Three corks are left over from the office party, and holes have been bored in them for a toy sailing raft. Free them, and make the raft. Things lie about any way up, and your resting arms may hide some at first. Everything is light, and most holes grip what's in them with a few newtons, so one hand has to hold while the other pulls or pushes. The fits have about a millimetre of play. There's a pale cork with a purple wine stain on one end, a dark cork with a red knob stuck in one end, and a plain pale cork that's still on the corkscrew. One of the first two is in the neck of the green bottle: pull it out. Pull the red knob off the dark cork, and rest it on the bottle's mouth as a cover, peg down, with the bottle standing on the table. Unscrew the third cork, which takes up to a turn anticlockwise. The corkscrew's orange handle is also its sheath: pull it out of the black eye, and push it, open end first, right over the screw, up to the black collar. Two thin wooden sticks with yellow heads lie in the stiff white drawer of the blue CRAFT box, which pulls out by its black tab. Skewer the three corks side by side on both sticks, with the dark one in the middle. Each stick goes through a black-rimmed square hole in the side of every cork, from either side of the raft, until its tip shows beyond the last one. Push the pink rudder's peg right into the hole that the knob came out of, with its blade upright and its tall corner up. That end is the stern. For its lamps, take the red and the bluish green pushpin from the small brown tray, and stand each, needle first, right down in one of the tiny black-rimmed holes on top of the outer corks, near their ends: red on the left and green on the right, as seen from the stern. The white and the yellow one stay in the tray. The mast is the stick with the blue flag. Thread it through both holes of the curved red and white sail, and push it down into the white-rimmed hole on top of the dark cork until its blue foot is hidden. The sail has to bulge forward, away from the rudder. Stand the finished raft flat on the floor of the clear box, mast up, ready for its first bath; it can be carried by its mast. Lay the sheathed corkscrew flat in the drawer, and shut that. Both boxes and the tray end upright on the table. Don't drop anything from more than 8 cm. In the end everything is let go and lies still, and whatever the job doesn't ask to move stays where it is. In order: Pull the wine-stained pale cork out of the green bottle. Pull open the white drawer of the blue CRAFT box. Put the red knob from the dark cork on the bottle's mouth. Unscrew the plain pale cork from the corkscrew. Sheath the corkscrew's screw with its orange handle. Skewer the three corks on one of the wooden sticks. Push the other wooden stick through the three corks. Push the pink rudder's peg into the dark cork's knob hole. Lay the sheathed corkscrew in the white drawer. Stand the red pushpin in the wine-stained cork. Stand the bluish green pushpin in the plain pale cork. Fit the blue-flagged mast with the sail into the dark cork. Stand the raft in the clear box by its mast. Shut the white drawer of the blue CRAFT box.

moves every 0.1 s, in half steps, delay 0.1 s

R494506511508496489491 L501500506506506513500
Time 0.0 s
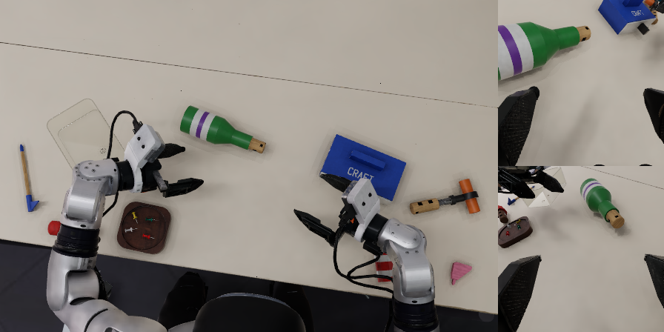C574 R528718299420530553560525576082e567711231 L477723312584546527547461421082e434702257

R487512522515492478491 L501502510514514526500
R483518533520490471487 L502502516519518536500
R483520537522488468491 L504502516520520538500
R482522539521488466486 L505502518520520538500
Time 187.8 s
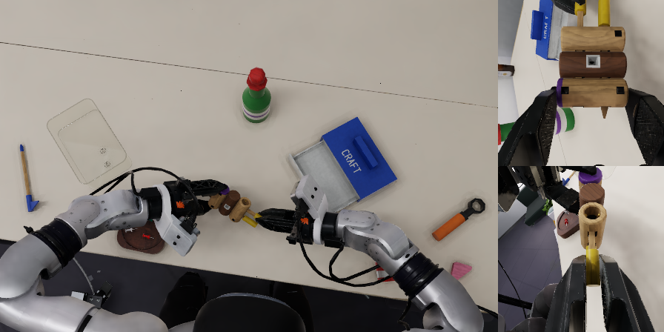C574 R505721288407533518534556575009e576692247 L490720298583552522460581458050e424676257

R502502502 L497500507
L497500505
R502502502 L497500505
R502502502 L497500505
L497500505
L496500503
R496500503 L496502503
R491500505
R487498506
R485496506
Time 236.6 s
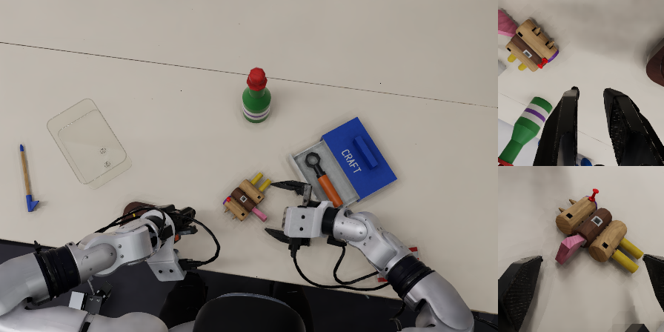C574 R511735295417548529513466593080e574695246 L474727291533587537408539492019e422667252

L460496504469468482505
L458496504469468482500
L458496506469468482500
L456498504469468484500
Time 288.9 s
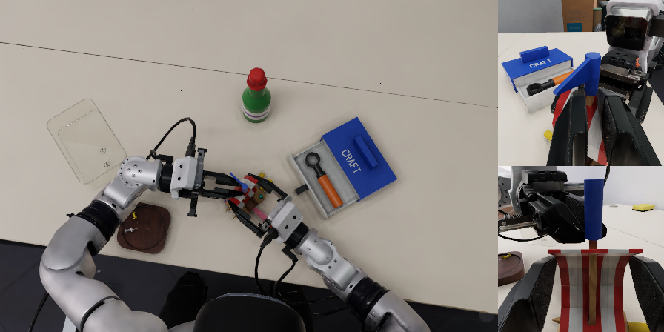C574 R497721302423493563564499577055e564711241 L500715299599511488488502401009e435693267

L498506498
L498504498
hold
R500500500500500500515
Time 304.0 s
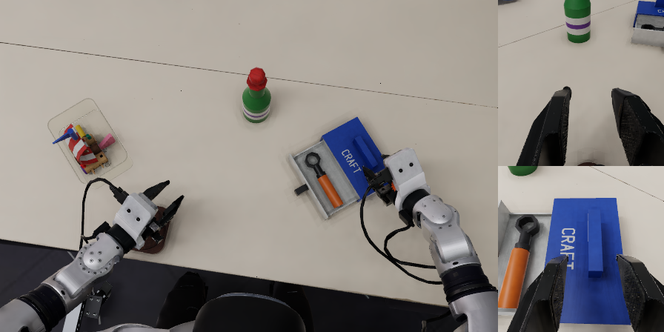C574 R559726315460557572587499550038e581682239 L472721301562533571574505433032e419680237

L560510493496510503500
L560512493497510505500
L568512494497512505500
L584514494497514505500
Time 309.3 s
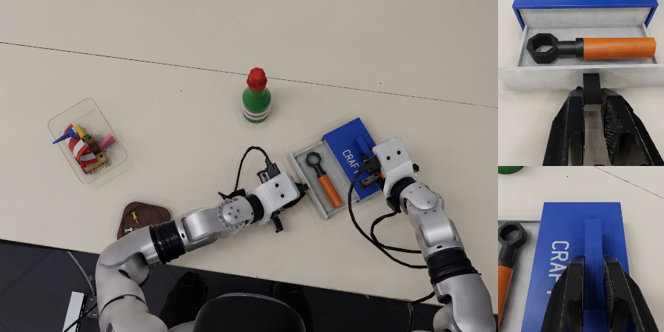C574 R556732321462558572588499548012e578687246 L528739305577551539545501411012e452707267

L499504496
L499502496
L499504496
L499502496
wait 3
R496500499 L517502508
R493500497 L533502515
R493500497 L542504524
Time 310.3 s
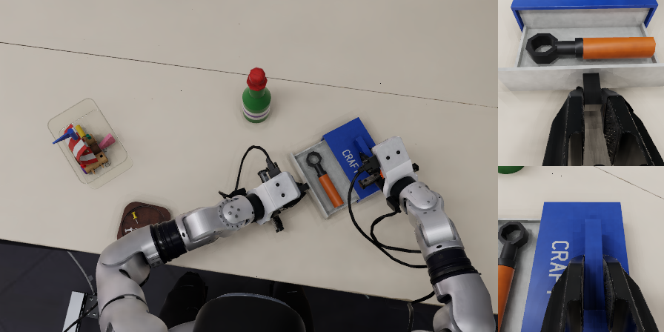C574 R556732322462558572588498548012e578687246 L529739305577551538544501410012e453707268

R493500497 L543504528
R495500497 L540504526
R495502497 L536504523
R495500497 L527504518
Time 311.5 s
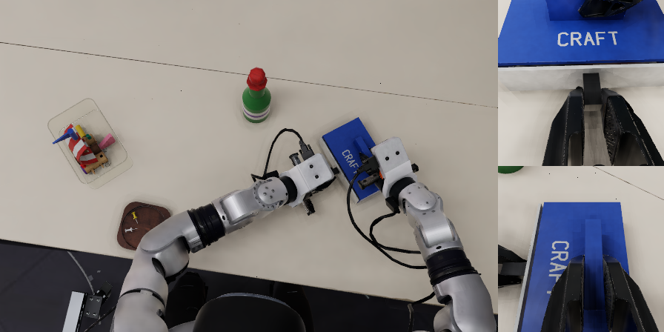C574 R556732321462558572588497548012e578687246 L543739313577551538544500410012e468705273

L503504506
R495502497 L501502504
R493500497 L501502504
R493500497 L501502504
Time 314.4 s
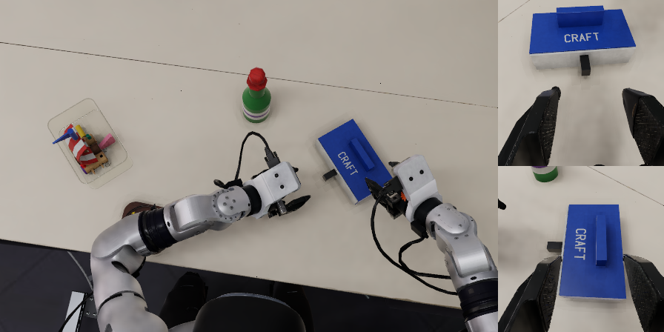C574 R558716308456559567584502554049e582672234 L526724304577553536542500409049e450702272

R534488513507512493500 L498488512504494497500
R526490510505510493500 L499490510
R517494508503508495500 L501492508
R509498503 L503494504
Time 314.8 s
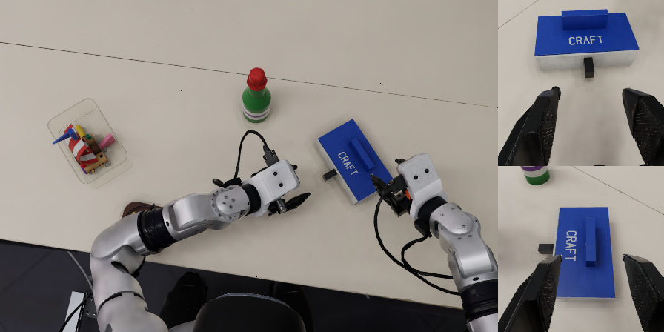C574 R561715309459558570586499551049e582672233 L526723305577552537544500410049e450702272

L502496502
hold
hold
hold
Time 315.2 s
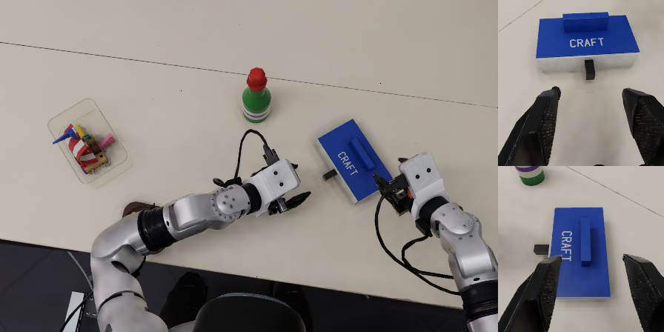C574 R562714310461558571587498549049e582672233 L526723306577551538544500410049e450702272

hold
hold
hold
hold
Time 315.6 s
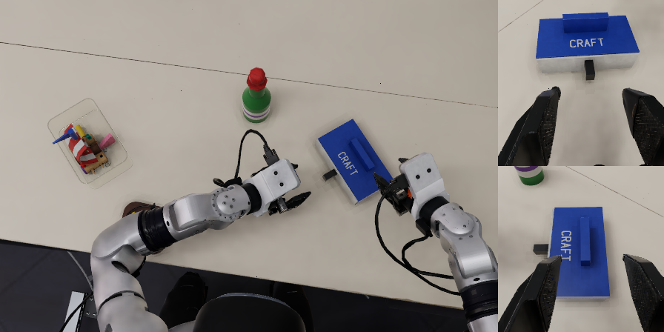C574 R562714309461558571587498549049e582672233 L526723306577551538544500410049e450702272

hold
hold
hold
hold
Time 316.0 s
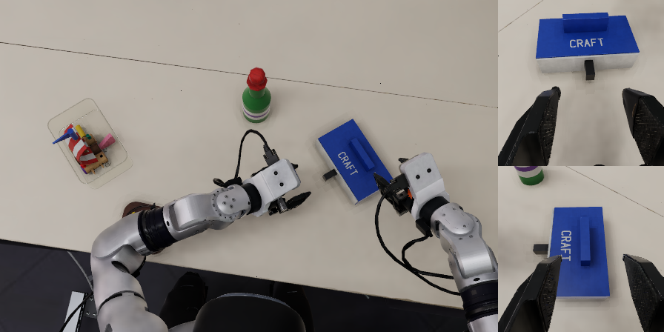C574 R562715309461558571587498549049e582672233 L526723306577551538544500410049e450702272

hold
hold
hold
hold
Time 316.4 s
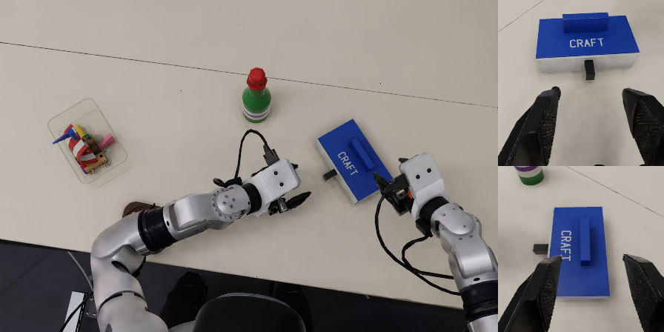C574 R562715309461558571587498549049e582672233 L526723306577551538544500410049e450702272

done
